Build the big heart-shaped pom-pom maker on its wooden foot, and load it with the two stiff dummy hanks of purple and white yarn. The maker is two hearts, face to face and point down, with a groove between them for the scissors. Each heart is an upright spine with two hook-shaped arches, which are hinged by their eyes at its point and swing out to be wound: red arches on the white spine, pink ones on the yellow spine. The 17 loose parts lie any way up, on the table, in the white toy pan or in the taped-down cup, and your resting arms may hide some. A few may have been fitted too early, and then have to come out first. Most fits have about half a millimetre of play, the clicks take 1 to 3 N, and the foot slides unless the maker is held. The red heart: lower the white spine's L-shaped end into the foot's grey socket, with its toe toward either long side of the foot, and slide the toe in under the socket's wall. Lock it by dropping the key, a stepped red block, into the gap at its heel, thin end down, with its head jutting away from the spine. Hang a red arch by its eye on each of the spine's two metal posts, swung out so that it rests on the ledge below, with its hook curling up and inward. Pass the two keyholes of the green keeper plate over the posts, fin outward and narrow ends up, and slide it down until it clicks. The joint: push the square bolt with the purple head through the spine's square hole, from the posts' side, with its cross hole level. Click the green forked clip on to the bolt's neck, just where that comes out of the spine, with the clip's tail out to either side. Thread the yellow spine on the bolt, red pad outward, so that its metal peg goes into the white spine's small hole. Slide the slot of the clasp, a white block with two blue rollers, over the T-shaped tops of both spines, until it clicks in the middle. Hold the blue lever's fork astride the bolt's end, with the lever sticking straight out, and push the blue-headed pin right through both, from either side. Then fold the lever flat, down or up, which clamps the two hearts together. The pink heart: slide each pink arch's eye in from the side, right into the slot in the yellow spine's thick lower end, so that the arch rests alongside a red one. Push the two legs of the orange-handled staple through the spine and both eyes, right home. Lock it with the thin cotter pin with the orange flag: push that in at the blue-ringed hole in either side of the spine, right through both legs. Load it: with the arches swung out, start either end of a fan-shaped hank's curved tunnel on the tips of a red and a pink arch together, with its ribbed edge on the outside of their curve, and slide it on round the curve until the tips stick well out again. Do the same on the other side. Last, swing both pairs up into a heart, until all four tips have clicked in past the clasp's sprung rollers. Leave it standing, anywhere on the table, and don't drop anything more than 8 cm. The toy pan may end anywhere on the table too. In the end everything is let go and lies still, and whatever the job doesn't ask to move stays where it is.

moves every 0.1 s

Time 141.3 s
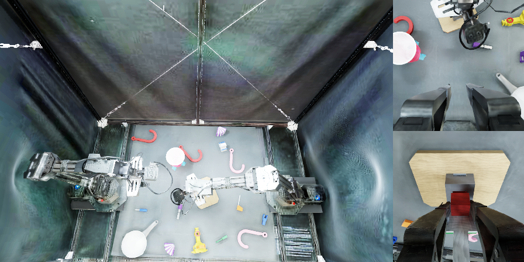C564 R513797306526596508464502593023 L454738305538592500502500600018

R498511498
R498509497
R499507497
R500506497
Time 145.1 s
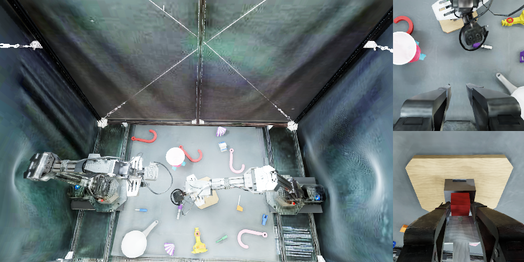C564 R513800306526596508465502594023 L454738305538592500502500600018

R501497497
R501497496
R500496496
R499496497
R498496497
R500497497
R500496498
R500497498
R500497498
R499496498
R499496498
R500497498
R500496498
R500497498
R500497498
R500497498
R499496498
R500497498
R500497498
R499497498
R500496498
R500498498
R500500498
R499501497
R499502497
R499502497
R500502497
R500501497
R500502497
R500501498
R500501498
R500501497
R500501497
R500501498
R500501497
R500501498
R500501498
R500501498
R501498500
R502494502
R501494501500500500520
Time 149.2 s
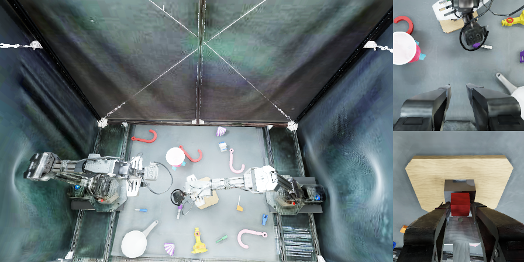C564 R513800306526596508465501594023 L454738305538592500502500600018

R501495501500500500520
R501495501500500501516
R500495502
R499495502
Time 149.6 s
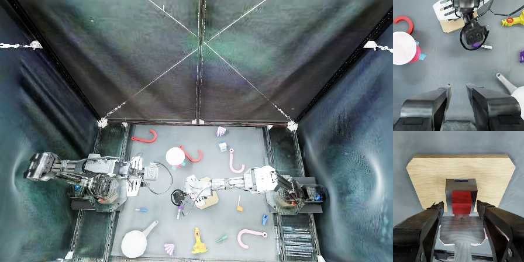C564 R514801306526596508465502594041 L454738305538592500502500600018

R499494503
R499494502
R500494503
R499494503
R499494503
R499494503
R500494503
R500494502
R499494502
R499494502
R499494502
R499494503
R499494503
R499494503
R499494502
R499493502
R499494503
R495479502 L500495486496503494534
R492465500 L500490473493507488534
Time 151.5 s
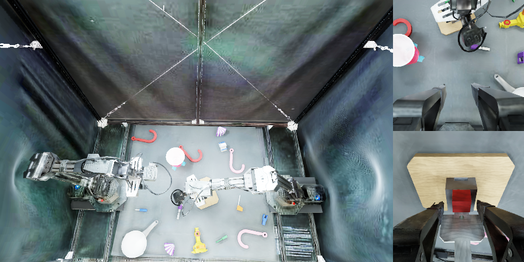C564 R513798306527596508465502594041 L455737302542591497504502600040

R492468501 L500492476494506490521
R491465499 L500494473493508491500
R488459499 L501494469492510490500
R490466500 L500496474493509492500
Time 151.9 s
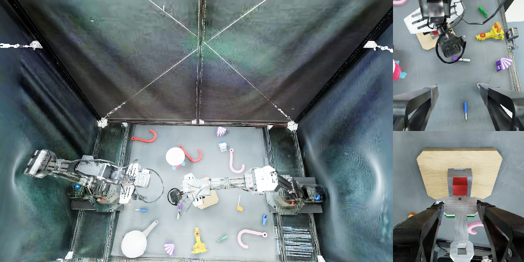C564 R510788305526596508465502594041 L455734293552584485515509599051

R500466500500500501487 L500496476494508493500
R508463502500500501487 L501496477494508493500
R511455502500499502492 L500495472493510493500
R513451502 L499494471493511492500
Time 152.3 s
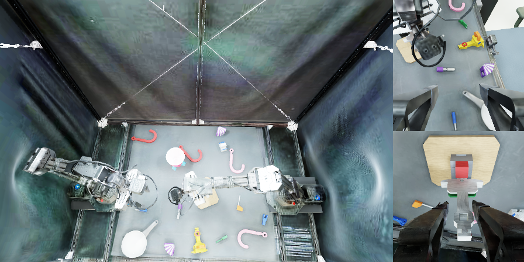C564 R513777304527596508465502594029 L455732284558577473526515596051

R515452502 L500493471492510492500
R516452502 L499494471492510492500
R511466502 L500496481495507495500
R512467503 L500496481495507495500
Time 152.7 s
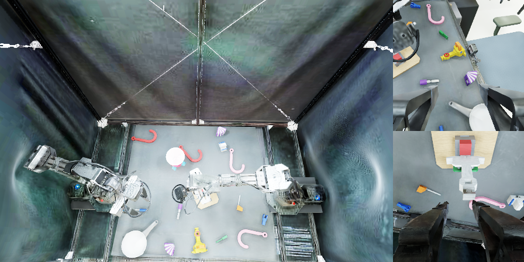C564 R518765304527596508465502594029 L455729276561569461537519591051

R516464502 L500494478494508494500
R520457502 L499493473492509493500
R514469502 L498496481494506495500
R504485505501501503500 L499492476492507493500
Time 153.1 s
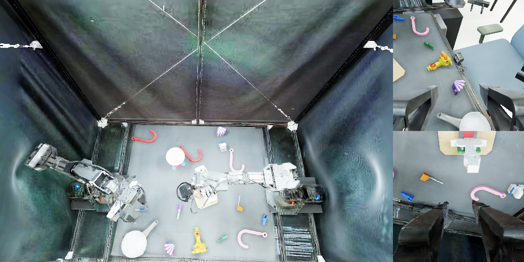C564 R524755304526596508465502594029 L455727269562561450546523586051

R498496508502502504500 L499488469489510491500
R492504520505505508500 L499485465488510489500
R488508532508508512500 L500486468487509490500
R488507534507509511500 L500488474489506491500
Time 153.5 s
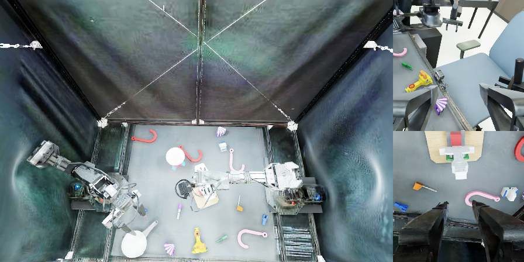C564 R521757307519597511468495595029 L455722259562547437558527577051

R488507539507509512500 L503489478489504492500
R488508541508509512500 L505488478488503491500
R489507539508508512500 L506490481489502492500
R489506541508507512500 L512493486489498493500
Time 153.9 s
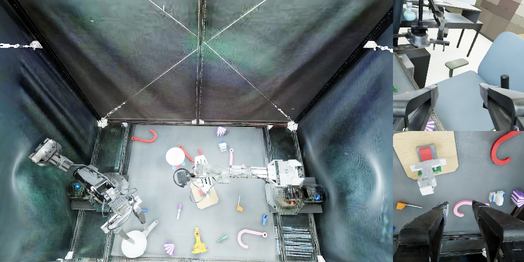C564 R515762320506598519479483596029 L456717251565528429564530570051

R489506543509507513500 L517496489488495493500
R491505541509507513500 L518498492489493494500
R492505544509506513500 L521506498492490496500
R492504546509506513500 L525512504494487498500
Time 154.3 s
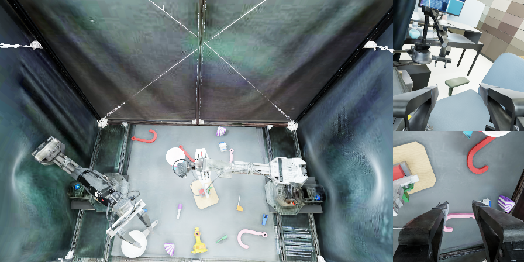C564 R511765333493596528488471595029 L463716249573514433560534572051

R493503543509505513500 L525515506496487499500
R494502545509505514500 L525519510499486500500
R494502546510504514500 L525524514501484500500
R495500543509503513500 L522524514502485501500
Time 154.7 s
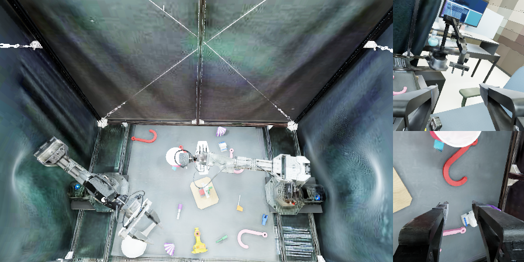C564 R508767346480590538497461592029 L472722253583511446549533581051

R496501543509502514500 L521527518502484504500
R497501544509501515500 L520531520502483506500
R498500540508501514500 L517528519502486505500
R499499538508499514500 L515528520504486504500
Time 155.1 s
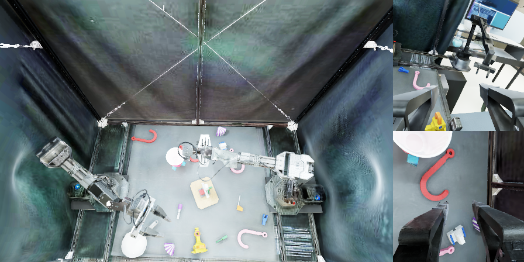C564 R506769358466582545504453588029 L479730260591516462531533589051

R499500537508497515500 L515530522506486504500
R500500532507497513500 L513527520507487503500
R502501529506496514500 L512528521507487503500
R503503525506494515500 L511529524508487503500
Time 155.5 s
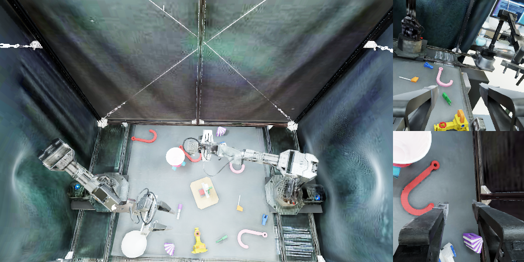C564 R505771367450572548507448585029 L484739267596521480514528595051

R503501521505495513500 L509526521507488503500
R505503515503493513500 L509526524508487503500
R506506509502491513500 L509528528510486503500
R506505507501492511500 L507524525508488502500
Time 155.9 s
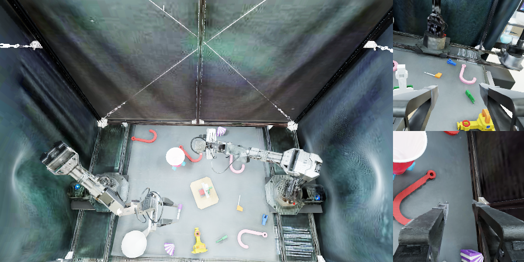C564 R506773370435562544507446584029 L487748275597525497498519598051

R507506501500491511500 L507523528509488502500
R508508496499490512500 L509523533510486501500
R507505496498492509500 L506517526507489500500
R507503499498494505500 L504511518505493500500
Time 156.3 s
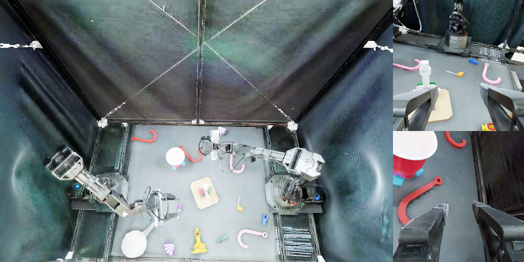C564 R507776367424554536504449586029 L489755283596526512485510598051

R509506492498491506500 L506514523507491499500
R512510484497488508500 L509519532509487498500
R511508486496490508500 L509517530509488497500
R512507484494491508500 L513517529508490495500
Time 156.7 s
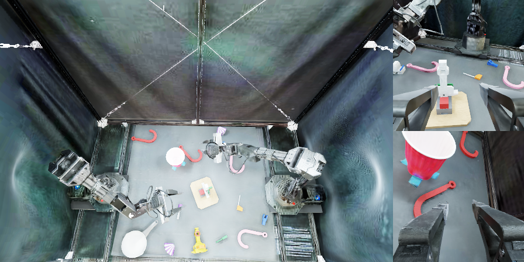C564 R510779361416549523496453588029 L492761291594522526473503596051

R514509479493490508500 L517519529508492492500
R513508480493491507500 L517518528508493492500
R515507476491491508500 L518520522506496495500
R518508471489489509500 L520524515503498498500
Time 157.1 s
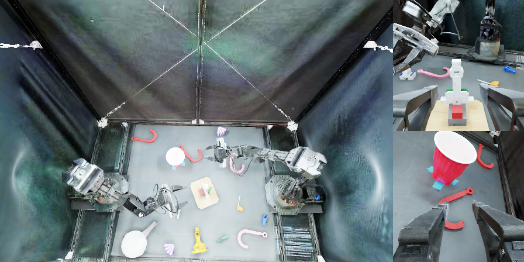C564 R513780353410543509490458590029 L498767299593514534466499594051

R515506477491492507500 L517518511
R516507477490492507500 L518516510
R518508472488491507500 L521518509
R516508477489493505500 L517515509
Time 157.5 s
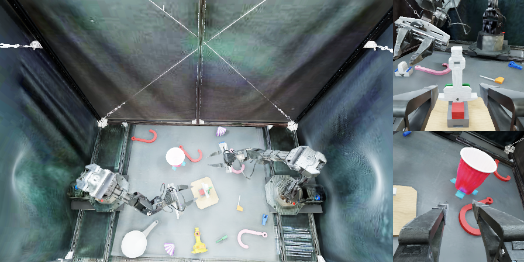C564 R519781341406532491481468593029 L505777302593514534465498594051

R518507475488493505500 L519516511
R520506470487492507500 L521519511
R517505476488494506500 L518515510
R518504476487494506500 L510505507
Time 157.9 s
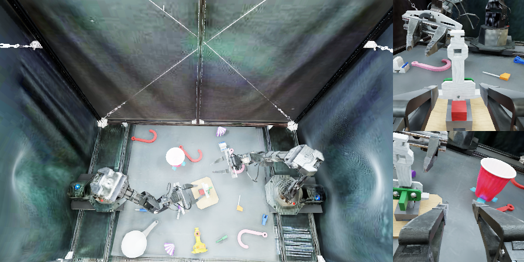C564 R524781331405522478474478594029 L511785304593515535465498594051

R521504472486493507500 L504497503
R517504478488494505500 L501495502
R517504478487495506500 L500495503
R517505477486496507500 L501495503
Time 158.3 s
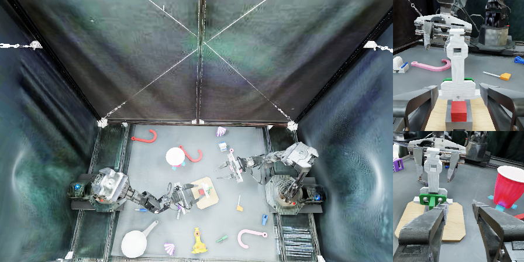C564 R529780322406510468467488594029 L511785304593514535465498594051

R515504480488496506500 L501495503
R510511486491498503500 L500495503
R506517489494500501500 L500495504
R505518490495500500500 L500495503
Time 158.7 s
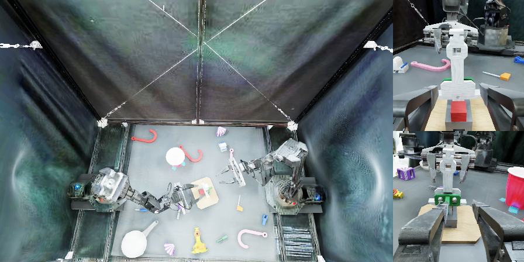C564 R532783318406502465465494594029 L511785304593514534465498594051

R504516491495500499500 L500495503
R504514493495500499500 L500495503
R504513493496500499500 L500495503
R504512493497500499500 L500496503
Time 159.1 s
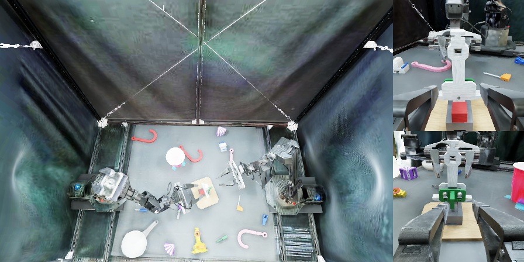C564 R532786316406500465465496594029 L511785305593514535465498594051

R504512493497500499500 L500496502
R504511494497500499500 L501496501
R504509495497500499500 L500497500
R504507496 L500497501
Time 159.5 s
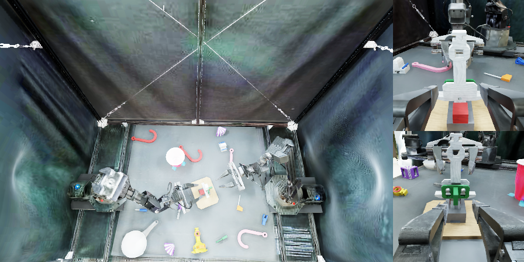C564 R532788314406499465465498594029 L511785305593514535465498594051

R504505497 L500498499
R504504497 L500497500
R504504499 L500497500
R504504498 L500498500
R504505498 L500497500
R504505499 L500497500
R504504499 L500497500
R504504499 L500497500
R504504499 L500497500
R504504499 L500497500
R503503499 L500497500
R504504499 L500497500
R504504498 L506498502
R504504499 L511498504
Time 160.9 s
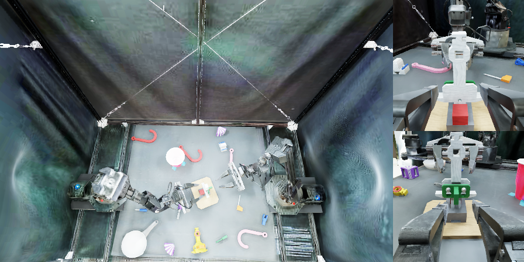C564 R532789314406499465465498594029 L512784305593513535465498594051

R504504498 L510499504
R504504499 L509503503
R504504499 L509503502
R504504499 L509504502
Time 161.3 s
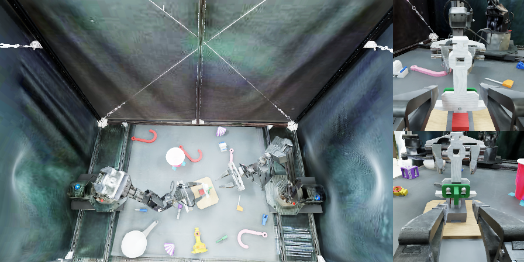C564 R532789314406499465465498594029 L515783307593513535465499594051

R504504499 L509504503
R504504499 L509504502
R503503499 L509503502
R504502499 L507503501
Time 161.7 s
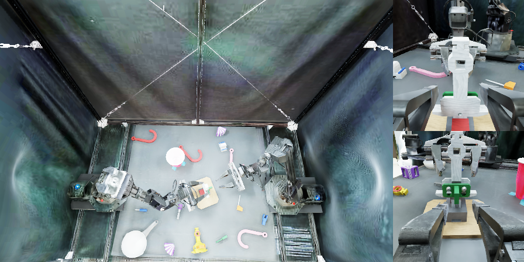C564 R532789314406499465465498594029 L518784308593513535465500594051

R503502499 L504503501
R503503499 L502502500
R503502500 L501503500
R503502500 L501503499
R503502499 L501503499
R503502499 L501503500
R503502499 L501502499
R503502499 L501502500
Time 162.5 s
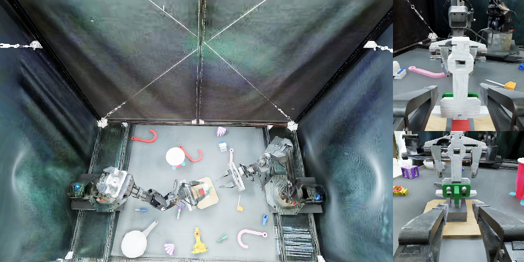C564 R532789314406499465465498594029 L519784308593513535465500594051

R503502500
R503502500
R502502500
R502502499
R502502500
R502502500
R502502500 L501501500501500501460
R503502499 L500500501500500501460
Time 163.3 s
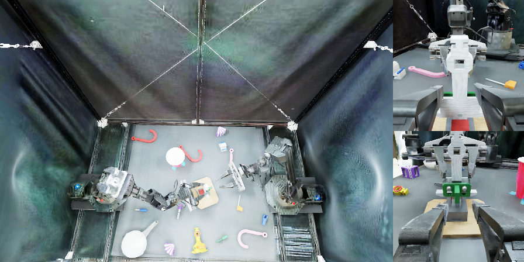C564 R532789314406500465465498594029 L519784308593513535465498594029

R503502499 L500500501500500500470
R502502500 L499500498499501500489
R502501500 L499501499499500500491
R502502500 L498501499500500500492
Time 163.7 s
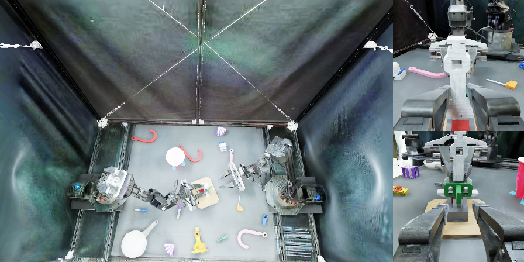C564 R532789314406500465465499594029 L519784308593513535465498594017

R502502500 L499500499499500500492
R502501500 L499500498
R502502500 L499500498
R502502500 L499500498
R502502500 L499500498
R502501500 L499500498
R502502500 L499500498
R502501500 L499500498
R502501501 L499501499
R502502500
R502501500
R502502500 L499501499
R502502500
R502502500
R502501501 L499502499
R502501500 L499504499
R502501500 L499503500
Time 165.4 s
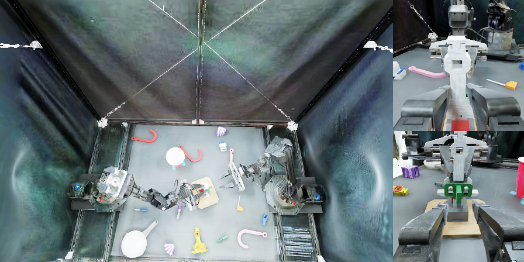C564 R532789314406500465465499594029 L519784308593513535465499594017

R502502499 L499503500
R502501500 L499503500
R502501500 L499503500
R502502500 L499503500
R502501500 L499503500
R502502500 L499503500
R502501500 L499503500
R502502500 L499503500
R502501500 L499504500
R502501500 L499503500
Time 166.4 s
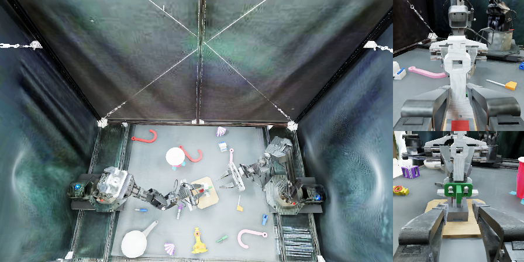C564 R532789314406500465465499594029 L519784308593513535465499594017

R502501500 L499502500
R502501500 L499503500
R494504497498499499500 L499503500
R488507494497498498500 L499503500
R485508492497497498500 L499502500
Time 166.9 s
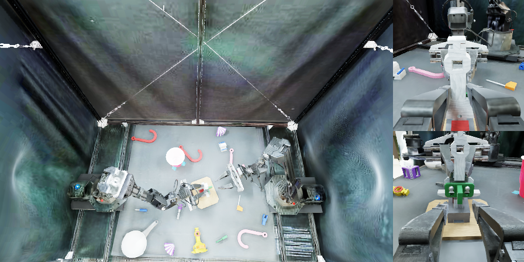C564 R530790313407500463463501593029 L519784308593513535465499594017

R490506494 L499503500
R491503497 L499503500
R491502497 L499502500
R490502497
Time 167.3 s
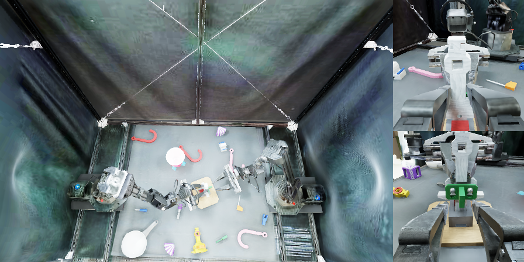C564 R527791311407500462462502593029 L519784308593513535465499594017

R490502497
R491502498
R491501497
R493501497
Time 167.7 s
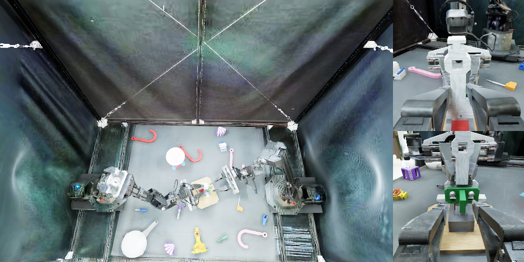C564 R524791310407500462462502593029 L519784308593513535465499594017

R495501499
R497501500
hold
hold
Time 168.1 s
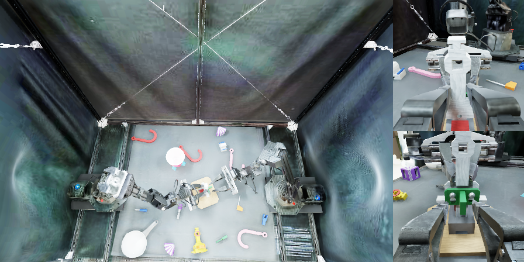C564 R523791309407500462462502593029 L519784308593513535465499594017

hold
hold
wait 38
R499499500
R498498500
